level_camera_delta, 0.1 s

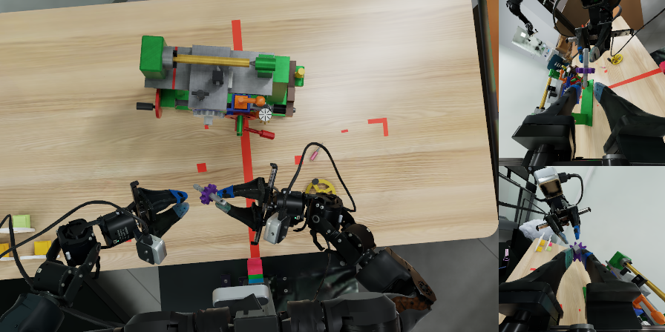R -54 1187 39, -97 -19 12, 20 -49 85, 12. L -119 1188 35, 88 30 37, 4 73 -68, 21. Camera 1470, 0 100 8, 100 0 0

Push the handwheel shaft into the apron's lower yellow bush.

R501500497497498503488 L496505495505506484505
